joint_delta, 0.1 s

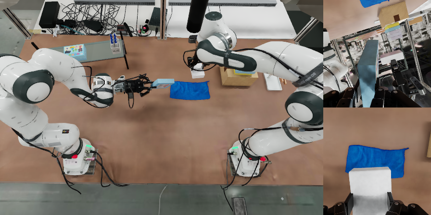R joints 23 -2 14 -117 0 115 31, 431 -201 308, -1 -2 -100, 10 -99 2, 59. L joints 2 7 -37 -149 -126 109 1, 337 54 267, 9 -100 1, 95 9 29, 26. Camera -204 25 1159, 40 -2 -91, 1 -100 2

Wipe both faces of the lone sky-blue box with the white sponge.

R493527492484495550435461 L490490505492496505692474
